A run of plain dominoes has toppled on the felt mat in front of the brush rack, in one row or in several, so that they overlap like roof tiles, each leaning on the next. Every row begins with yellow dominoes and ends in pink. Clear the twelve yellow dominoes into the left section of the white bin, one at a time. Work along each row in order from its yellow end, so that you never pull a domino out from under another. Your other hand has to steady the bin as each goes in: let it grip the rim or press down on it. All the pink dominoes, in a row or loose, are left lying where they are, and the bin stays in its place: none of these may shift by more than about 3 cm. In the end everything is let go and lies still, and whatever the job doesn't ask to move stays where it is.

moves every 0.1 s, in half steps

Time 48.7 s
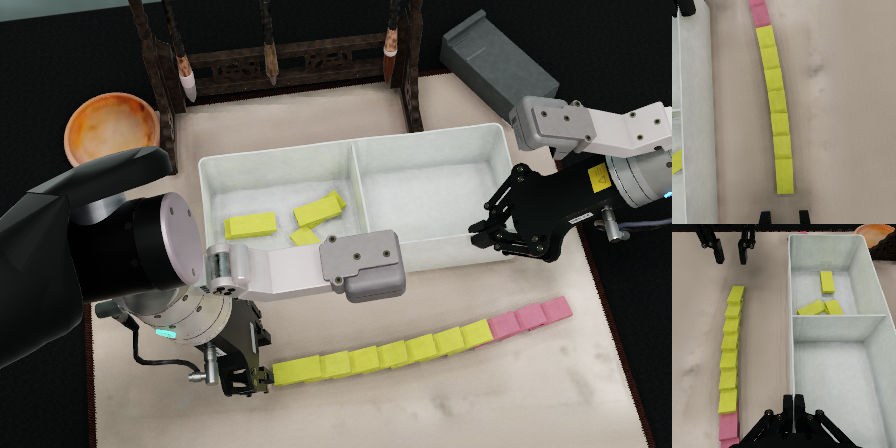C564 R532686335424564490487500599002e610610275 L486689308526597503512500401028e414593260

L516534501500502500508
L516532497498500500506
L512526499
L508524501
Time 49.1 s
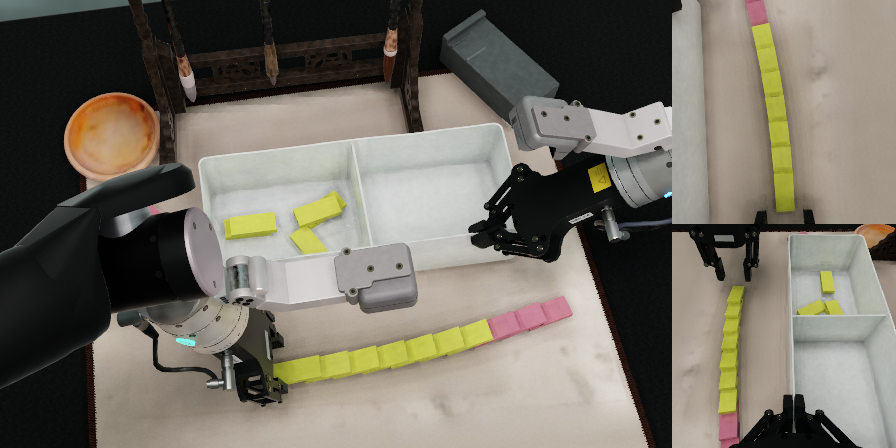C564 R532686335424564490487500599002e610610275 L488694308526597503512500401036e417596261

L508520499
L506516501
L506516501
L504516500
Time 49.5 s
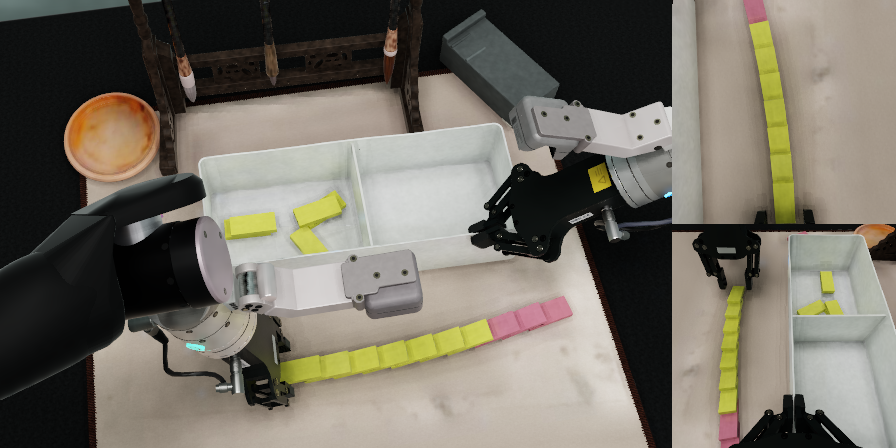C564 R532686335424564490487500599002e610610275 L490698308526597503512500401036e418599262

L504516498
L504512500
L504506500
hold
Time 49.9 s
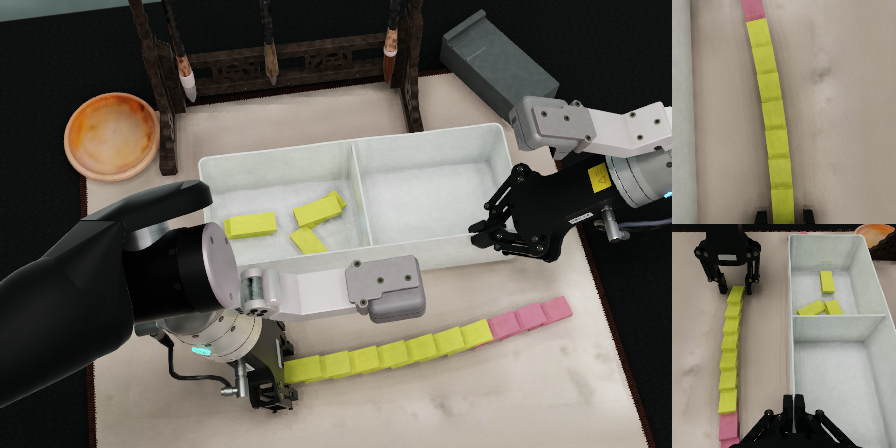C564 R532686335424564490487500599002e610610275 L490700308526597503512500401036e419600262

hold
hold
hold
L500500500500500500473
L500500500500500500473
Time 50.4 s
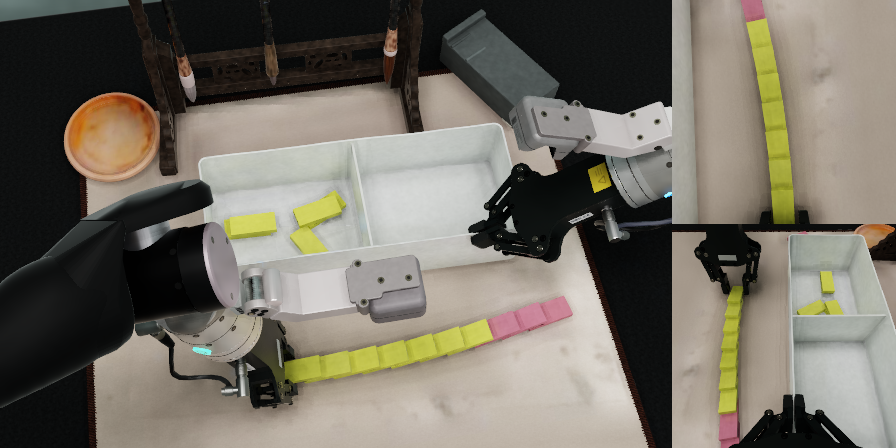C564 R532686335424564490487500599002e610610275 L490700308526597503512500401023e419600262

L500500500500500500483
L500500500500500500491
L500500500500500500491
L500500500500500500491
L500480500
L500458500
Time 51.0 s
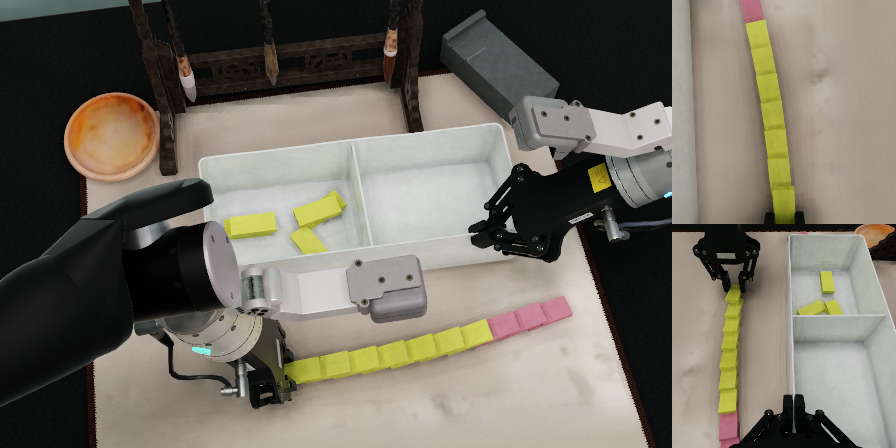C564 R532686335424564490487500599002e610610275 L490698308526597503511500401019e419598262

L497426512504500504490
L494406522507500511490
L488410549509500513490
L482424569509500513490
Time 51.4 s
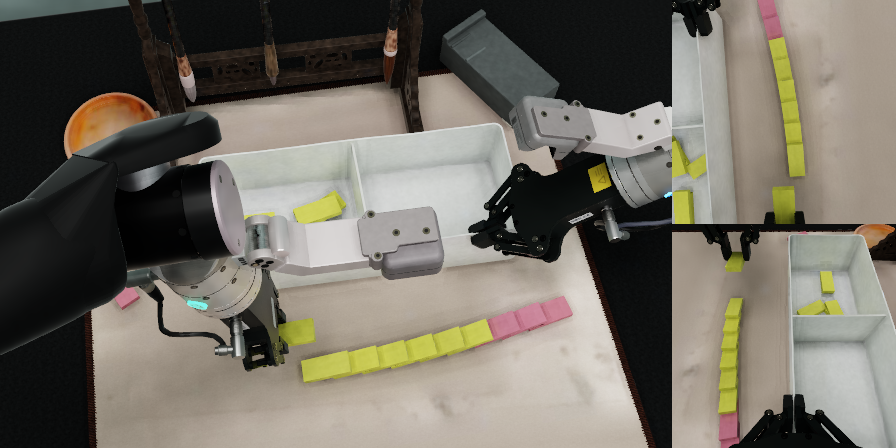C564 R532686335424564490487500599002e610610275 L488682314519598506511504401019e420589264

L473454578509498513490
L475476574507498511490
L478488562505498508490
L478494564505498508490
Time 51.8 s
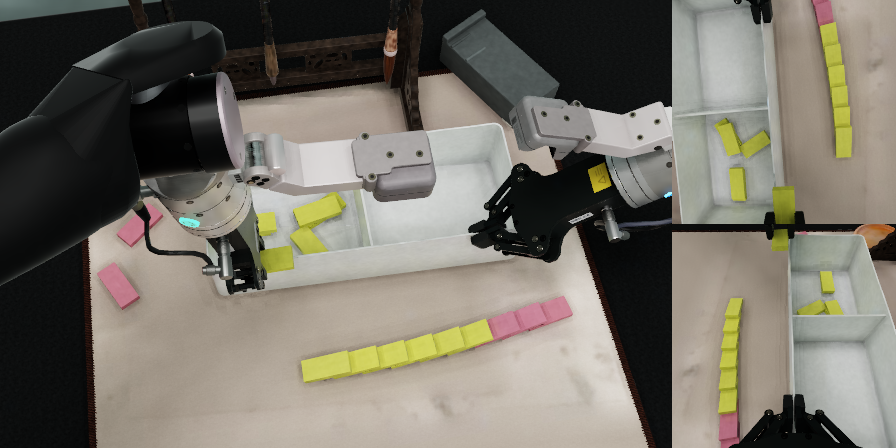C564 R532686335424564490487500599002e610610275 L483678328511599511512509401019e426584268

L476502568505500510490
L478506564505500510490
L481522557505498510490
L481538551503498508490
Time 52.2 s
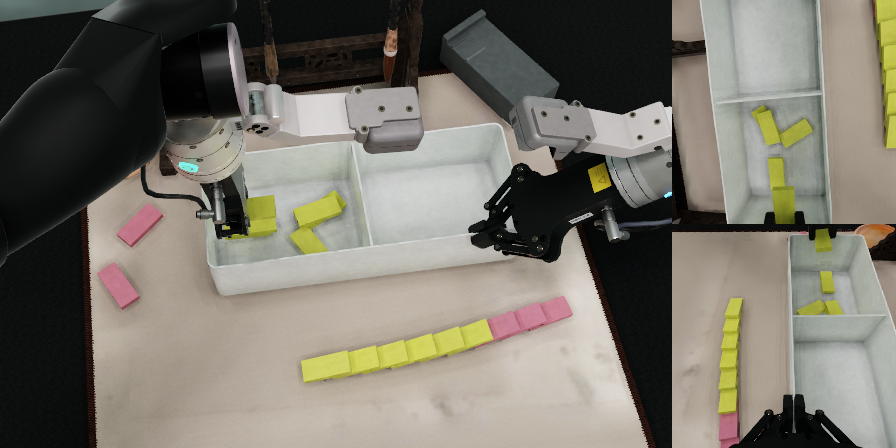C564 R532686335424564490487500599002e610610275 L479681341505599515511514402019e434585271

L485542539503498508490
L490526523501498506490
L499526508
L500530504502500502490
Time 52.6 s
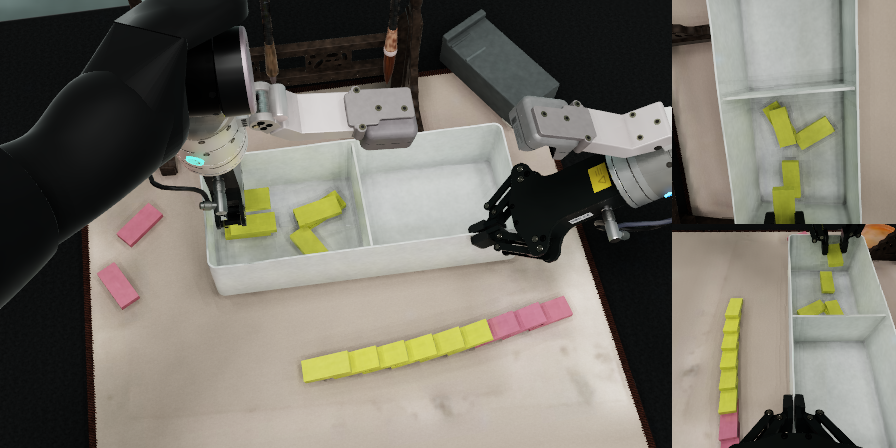C564 R532686335424564490487500599002e610610275 L478687345501599516512516402019e440590273

L498532500
L498526498
L498522502500500502490
L500518502
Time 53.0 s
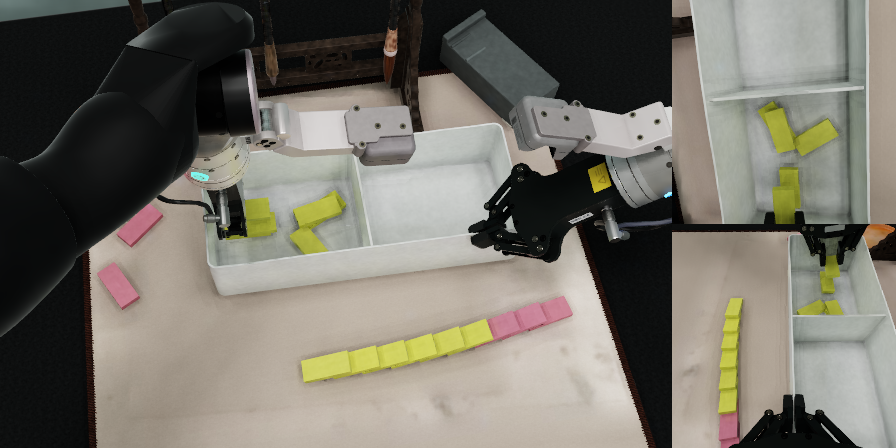C564 R532686335424564490487500599002e610610275 L477692346500599517511517402019e442593273

L500516500500500502490
L498514500
L500516500502500502490e502520498
L500512502e502520498
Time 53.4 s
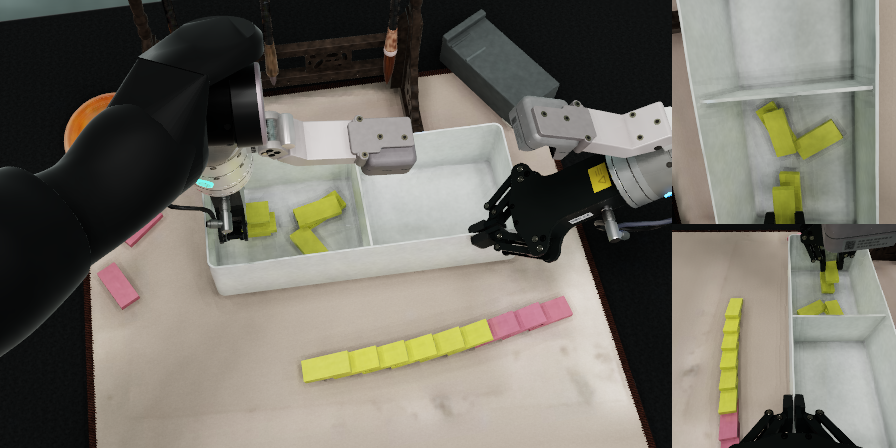C564 R532686335424564490487500599002e610610275 L477695346498598518510518402019e443595273

L504508496
hold
hold
hold
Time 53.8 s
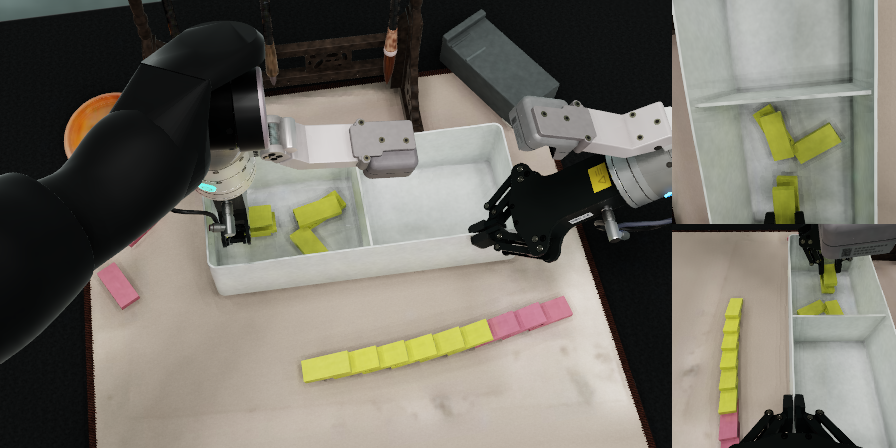C564 R532686335424564490487500599002e610610275 L477695346498598518511518402019e443596273

L498498500500500500514
L498498500500500500510
L500476500500500500507
L500456500
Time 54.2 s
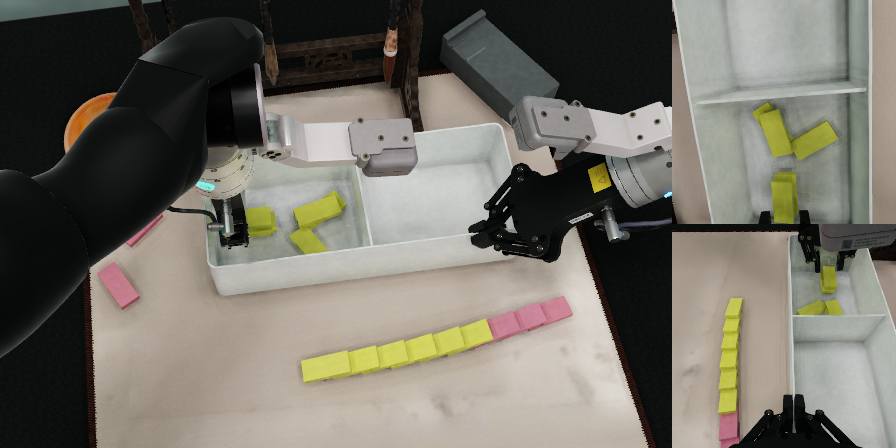C564 R532686335424564490487500599002e610610275 L477694345498599517511517402029e442596273

L507432491498500496500
L512422475495498490500
L518438457495500488500
L521464444497500488500
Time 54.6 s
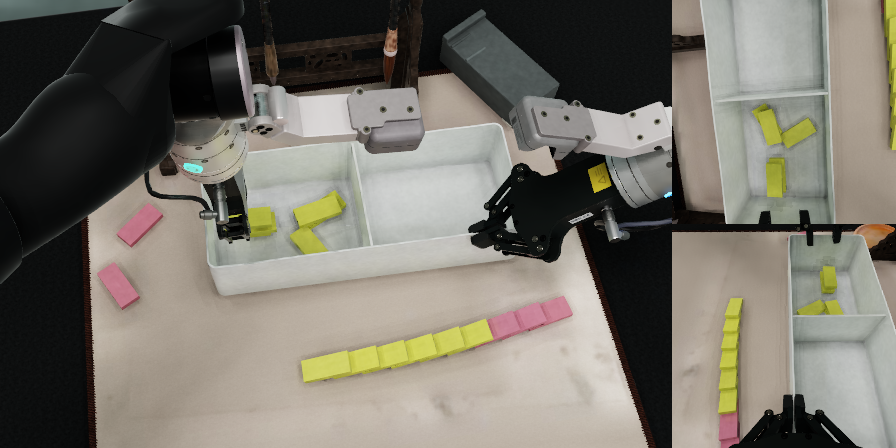C564 R532686335424564490487500599002e610610275 L479681340503599514513514402029e435588272

L523480442495500490500
L523490440495500490500
L524498436495500488500
L524504436495502488500
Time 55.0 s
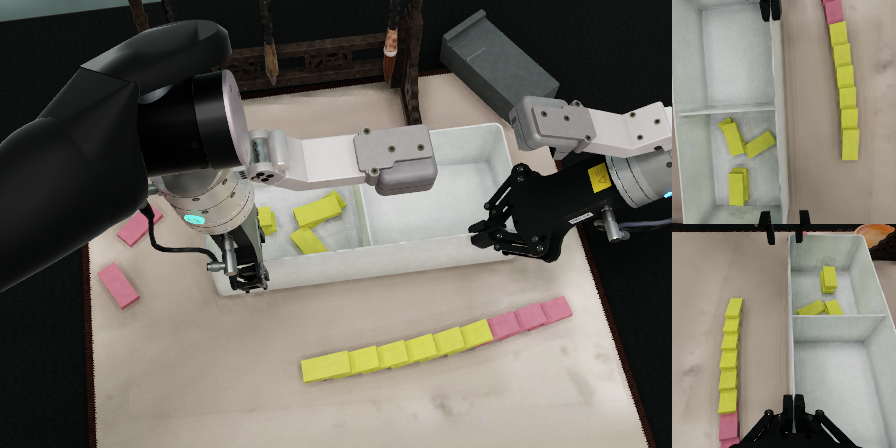C564 R532686335424564490487500599002e610610275 L485679326512599511514509401029e425588267

L524510436495500490500
L524512436493500489500
L521512440493500489500
L513508463497500494500
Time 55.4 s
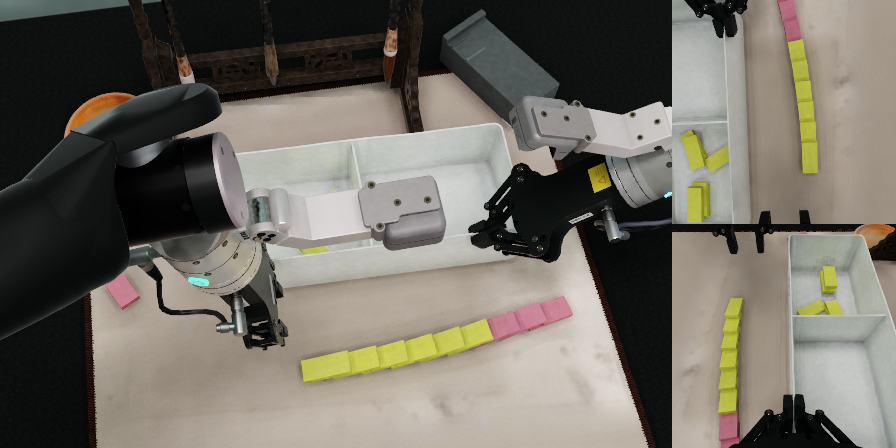C564 R532686335424564490487500599002e610610275 L489681315519598507515504401029e419591264

L512516475497500494500
L512522481497500494500
L510524481497500494500
L509518485
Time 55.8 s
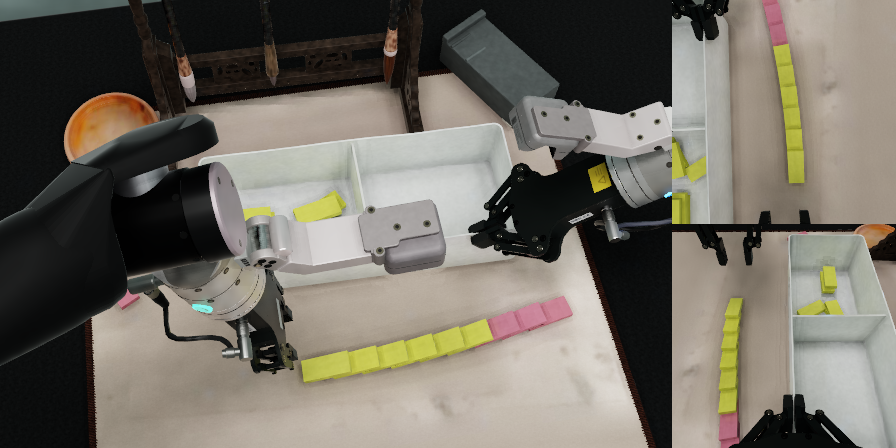C564 R532686335424564490487500599002e610610275 L491685311522597505515502401029e418594263

L507514489498500496500
L507512489
L505512490
L507512489498500496500
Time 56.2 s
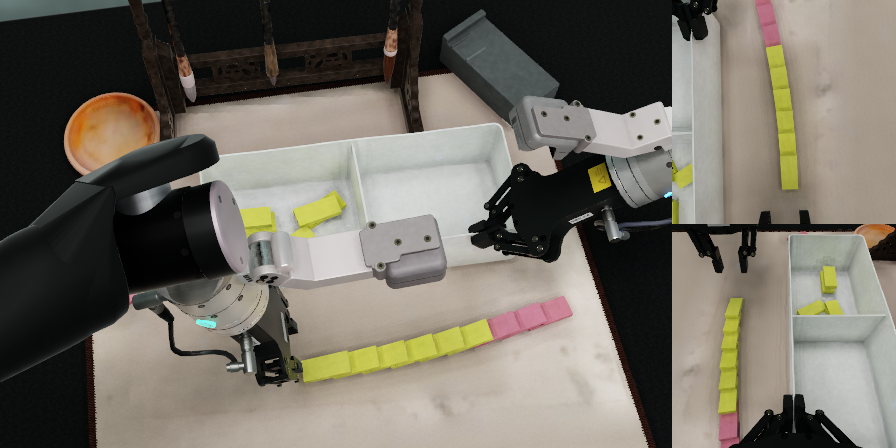C564 R532686335424564490487500599002e610610275 L492687309524597505515501401029e418597262

L505512490
L503508494
L502504496
hold
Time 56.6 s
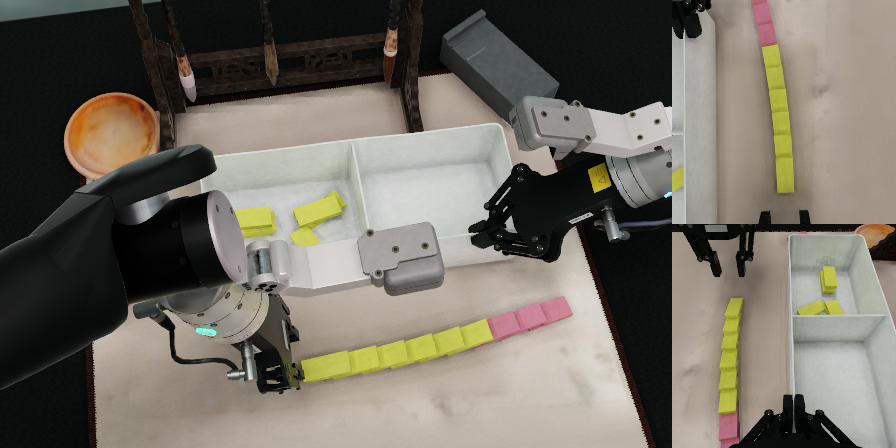C564 R532686335424564490487500599002e610610275 L492689308525597504515501401029e418598262

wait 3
L510518501498502498508
L518532502498502498508
L514534499500500502505
L510528499
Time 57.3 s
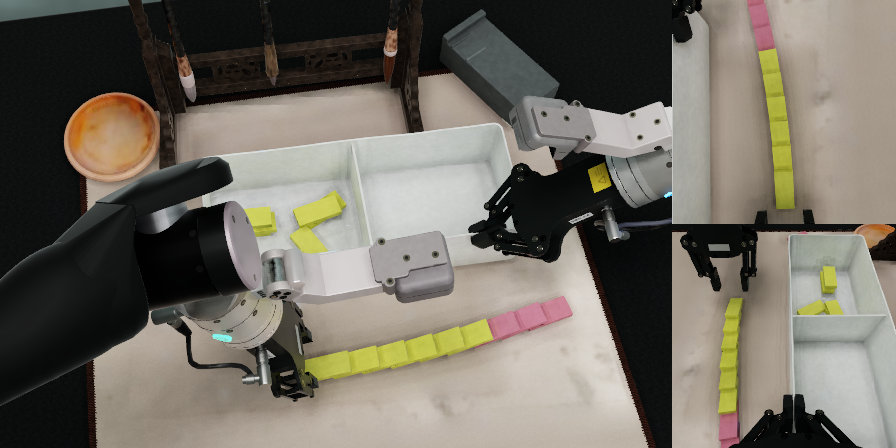C564 R532686335424564490487500599002e610610275 L495694309526596504515500401036e420601262

L506524501
L504522500
L504518500
L504518500
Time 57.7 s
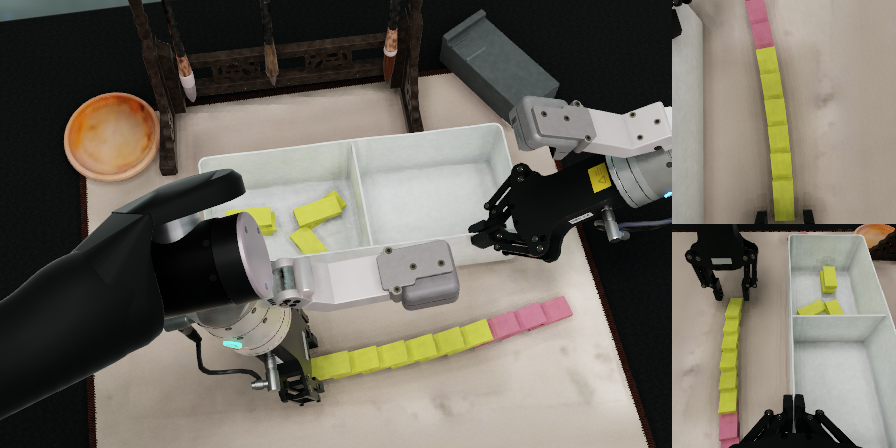C564 R532686335424564490487500599002e610610275 L496697309526597504515500401036e422603263

L504516500
L504516500
L504514500
L502510500
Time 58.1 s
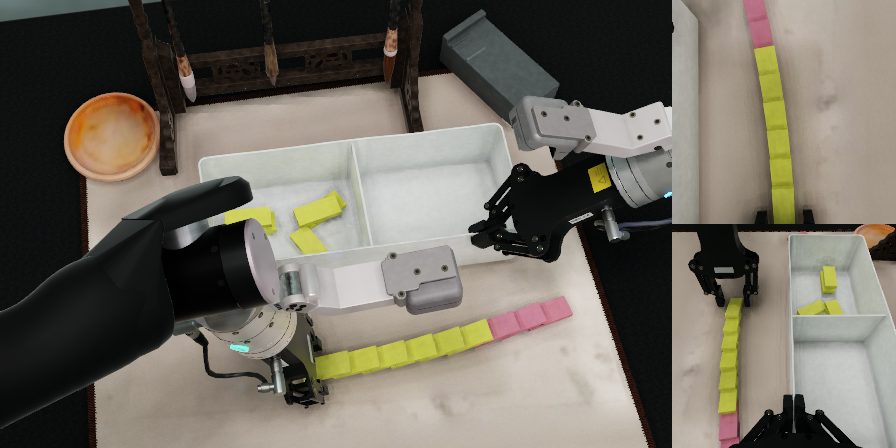C564 R532686335424564490487500599002e610610275 L497700309526597504515500401036e423604263

L500504500
hold
hold
L500502500500502500474
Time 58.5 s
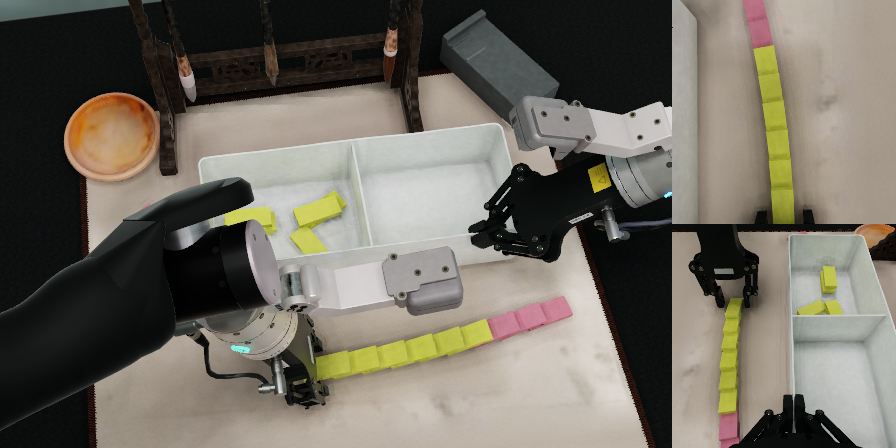C564 R532686335424564490487500599002e610610275 L497700309526597504515500401036e423605263

L500502500500502500474
L498500500500500500483
L498500500500500500491
L500500500500500500491
L500500500500500500491
L500478500
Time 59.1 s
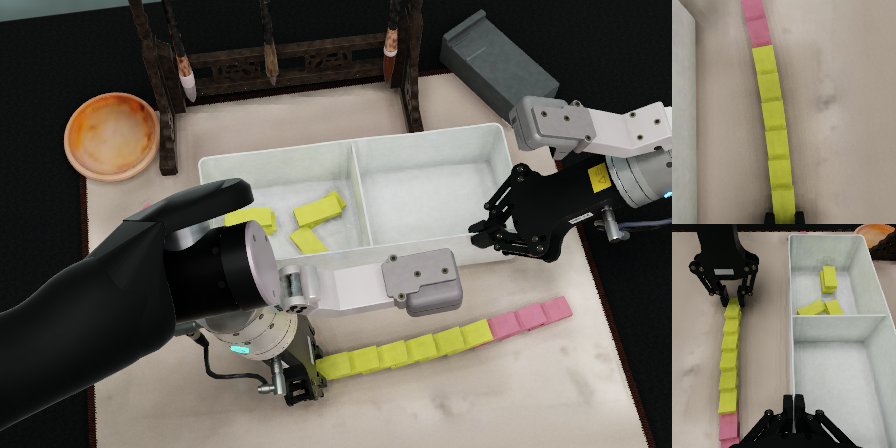C564 R532686335424564490487500599002e610610275 L497700309526597504514500401019e423605263

L500456500
L501426512504500502490
L498410522508500505490
L498414550510500503490
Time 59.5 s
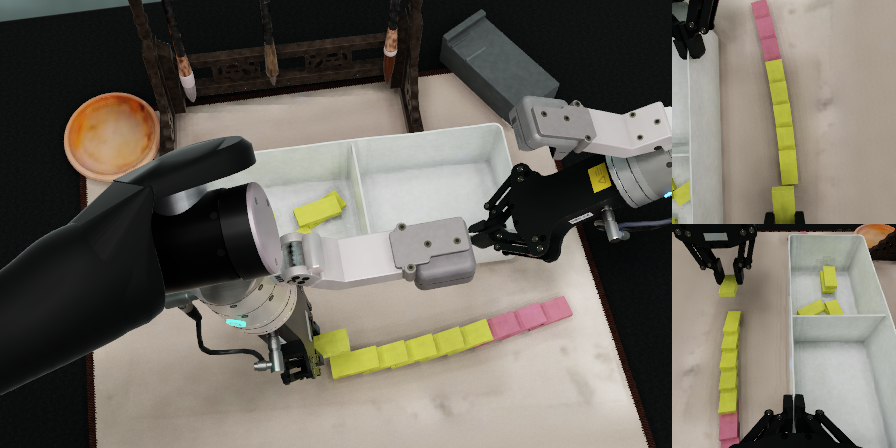C564 R532686335424564490487500599002e610610275 L496686311523597506514503401019e422597265

L494426570510500503490
L493452580510500505490
L493474578508500505490
L492488566506500505490
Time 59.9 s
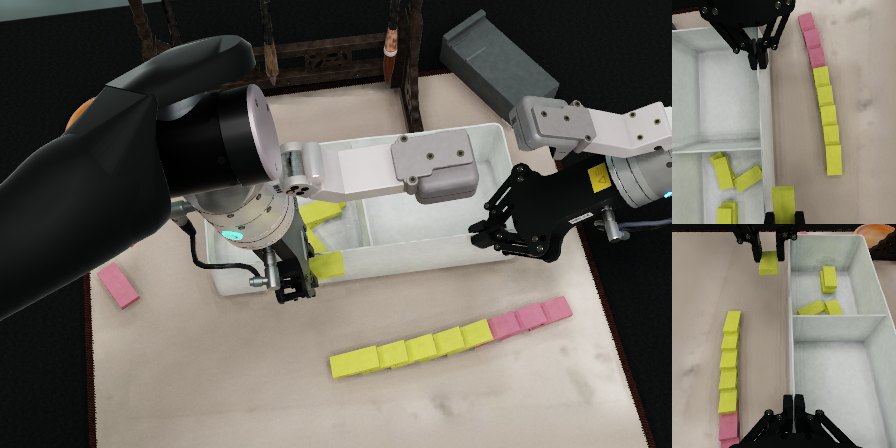C564 R532686335424564490487500599002e610610275 L495678326521597511514509401019e427590268

L492496566506498505490
L494504570506500505490
L494508566
L493524558506498503490
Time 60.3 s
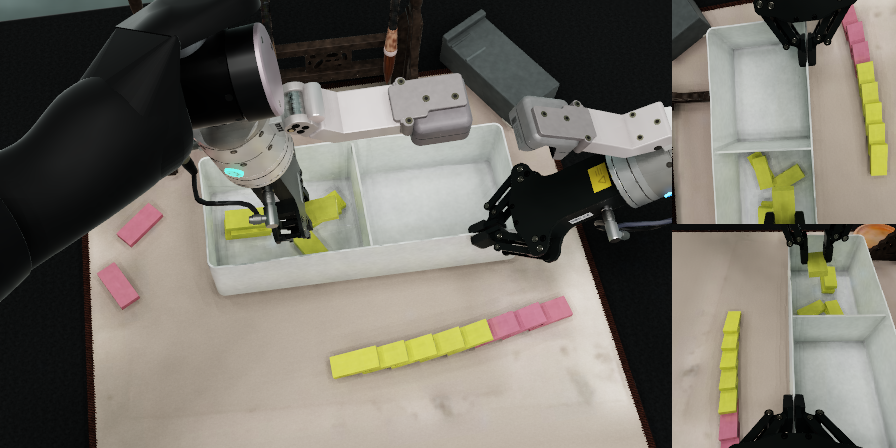C564 R532686335424564490487500599002e610610275 L493678340518597515514513402019e435590271

L493540554506498505490
L496546542504500504490
L500526522
L499526508
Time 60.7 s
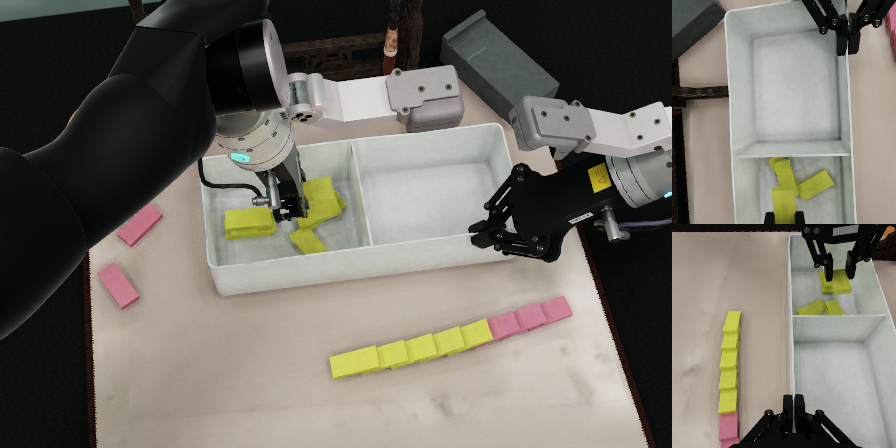C564 R532686335424564490487500599002e610610275 L493685347516597518514516402019e442594273

L500532504
L500534500502500502490
L500528500
L502522498
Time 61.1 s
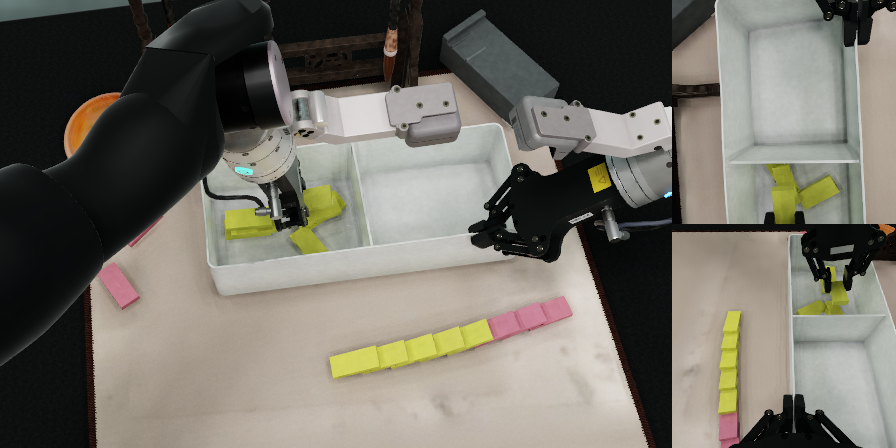C564 R532686335424564490487500599002e610610275 L492690348515597519514517402019e444597273

L502520500
L502518500
L500516500
L500516500
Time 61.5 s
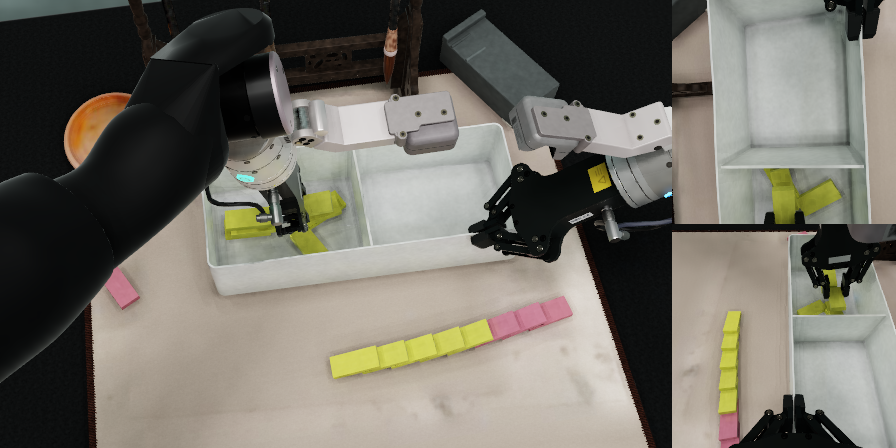C564 R532686335424564490487500599002e610610275 L492693348515597519514517402019e445599273

L502514500
L502508500
hold
hold
